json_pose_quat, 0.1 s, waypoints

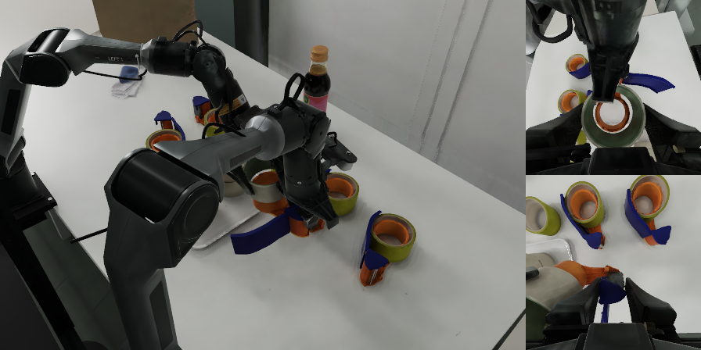R 343 -220 144, 16 6 -99, -15 -99 -8, 40. L 338 -130 175, 10 -57 -82, -99 5 -16, 86. Camera -74 -582 749, 48 54 -69, 75 -66 0
{"right": {"position": [0.343, -0.220, 0.144], "rotation": [0.035, -0.993, 0.076, -0.077], "gripper": 0.040}, "left": {"position": [0.338, -0.130, 0.175], "rotation": [0.159, 0.638, -0.708, 0.258], "gripper": 0.086}}

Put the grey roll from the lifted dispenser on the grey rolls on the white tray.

{"right": {"rotation": [0.036, -0.993, 0.077, -0.078], "gripper": 0.000}, "left": {"position": [0.337, -0.127, 0.180], "rotation": [0.156, 0.637, -0.711, 0.254], "gripper": 0.045}}
